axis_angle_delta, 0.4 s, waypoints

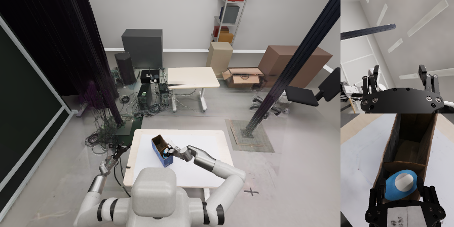R 451 -10 196, 46 54 -70, 77 -64 1, 56. L 426 290 337, 56 -61 56, -38 41 83, 69. Camera -107 -44 1249, 68 1 -73, 3 -100 1

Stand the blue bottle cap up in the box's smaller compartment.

right position: -2.2 -2.6 5.8; rotation: 0.91 -0.38 -0.16 0.1; gripper: 5.8
left position: 0.0 0.0 0.0; gripper: 7.0
